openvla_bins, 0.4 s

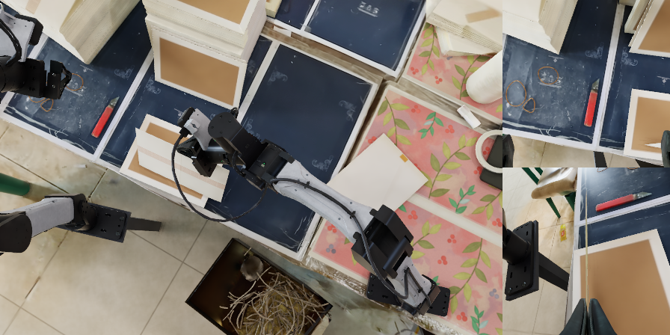R -155 -42 913, -85 -6 53, 38 -76 53, 4. L -407 -189 792, 10 -29 95, 97 23 -4, 98. Camera 1062, 0 -17 -99

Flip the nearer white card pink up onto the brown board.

112 106 155 87 114 134 0 128 128 128 128 128 128 255
